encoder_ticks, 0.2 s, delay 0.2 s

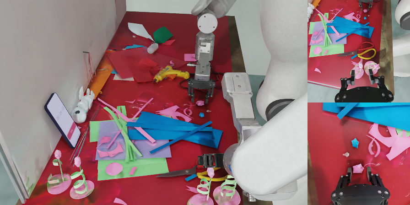R joints 35 49 -77 -120 0 61 46, 232 -96 24, 0 21 -98, 100 2 0, 38. L joints -14 114 65 -109 -49 -32 -46, 199 339 179, 14 -69 -71, -98 -19 0, 34. Camera 273 820 661, 10 -80 -59, -99 -13 0
2445,2611,1173,677,2046,2743,2572,38,1885,3348,2787,805,1494,1687,1524,34

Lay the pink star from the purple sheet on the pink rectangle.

2436,2603,1171,690,2044,2736,2563,39,1885,3348,2787,805,1494,1687,1524,36
